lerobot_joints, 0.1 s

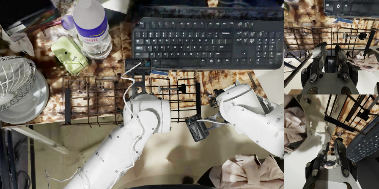R joints -31 -39 12 -100 -72 -54 50, 407 -217 47, 20 5 -98, 89 42 20, 15. L joints 61 -97 -50 -83 92 40 -85, 433 4 70, 37 3 -93, 1 -100 -3, 23. Camera 188 15 1287, 20 -1 -98, -4 -100 0
{"right_j1.pos": -31.2, "right_j2.pos": -39.5, "right_j3.pos": 11.7, "right_j4.pos": -99.5, "right_j5.pos": -72.4, "right_j6.pos": -53.6, "right_j7.pos": 49.8, "right_grip.pos": 13, "left_j1.pos": 60.7, "left_j2.pos": -97.1, "left_j3.pos": -49.7, "left_j4.pos": -82.8, "left_j5.pos": 92.4, "left_j6.pos": 40.4, "left_j7.pos": -85.0, "left_grip.pos": 19}

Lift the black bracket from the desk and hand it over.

{"right_j1.pos": -32.2, "right_j2.pos": -40.9, "right_j3.pos": 10.8, "right_j4.pos": -96.6, "right_j5.pos": -75.5, "right_j6.pos": -52.9, "right_j7.pos": 47.1, "right_grip.pos": 11, "left_j1.pos": 60.7, "left_j2.pos": -97.1, "left_j3.pos": -49.7, "left_j4.pos": -82.8, "left_j5.pos": 92.5, "left_j6.pos": 40.4, "left_j7.pos": -85.0, "left_grip.pos": 20}
